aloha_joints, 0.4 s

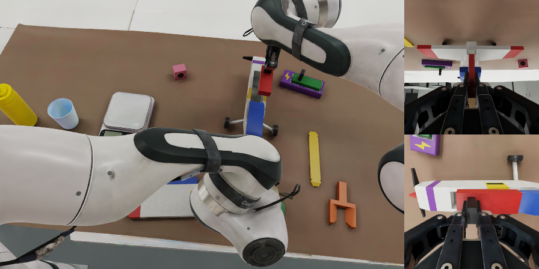R joints 19 22 3 -85 -2 108 119, 627 -146 183, 1 -1 -100, -100 10 -1, 13. L joints -34 6 -41 -125 77 124 61, 349 -106 153, 81 -4 -59, 5 100 1, 9. Camera -4 8 856, 49 3 -87, 9 -100 2
[-0.592, 0.108, -0.721, -2.188, 1.340, 2.164, 1.060, 0.11, 0.331, 0.387, 0.057, -1.484, -0.028, 1.886, 2.079, 0.15]

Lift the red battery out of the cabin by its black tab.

[-0.592, 0.108, -0.721, -2.188, 1.340, 2.164, 1.060, 0.00, 0.227, 0.372, 0.028, -1.665, 0.003, 2.047, 1.914, 0.00]
